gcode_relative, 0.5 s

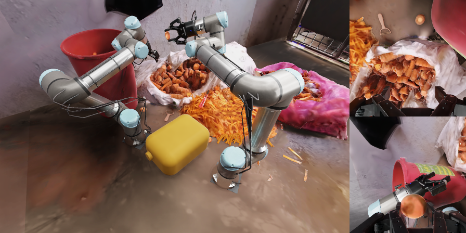R 342 219 606, -16 93 -34, 6 -34 -94, 52. L 377 373 405, 46 -2 -89, 2 100 -1, 87. Camera -554 -269 980, 63 32 -71, 45 -89 0

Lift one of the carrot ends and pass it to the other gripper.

T1 G91 G1 X0.1 Y-0.2 Z0.3 A0.0 B0.0 C0.0 S11.7
T2 G91 G1 X-4.1 Y-14.7 Z18.9
